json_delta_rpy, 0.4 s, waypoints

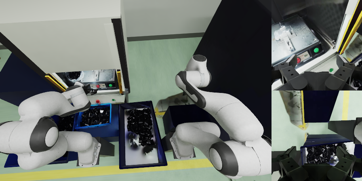R 324 -387 295, -4 0 -100, -100 2 4, 85. L 452 337 214, 67 -39 -63, -53 -85 -4, 85. Camera -121 -18 1128, 49 -1 -87, -7 -100 -2

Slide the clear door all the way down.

{"left": {"position": {"x": 42.2, "y": 76.6, "z": 90.2}, "rotation": {"roll": -16.5, "pitch": -22.7, "yaw": 18.2}}}
